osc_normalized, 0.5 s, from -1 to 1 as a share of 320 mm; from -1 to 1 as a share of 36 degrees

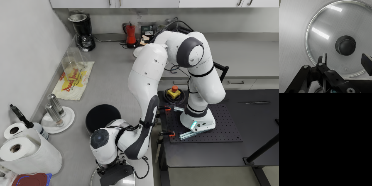R 469 338 137, -5 3 -100, 91 41 -3, 66. Camera 349 607 1000, -1 -68 -73, -100 2 0

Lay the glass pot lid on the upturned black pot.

[-0.001, 0.000, -0.002, -0.003, -0.001, 0.003, -0.50]
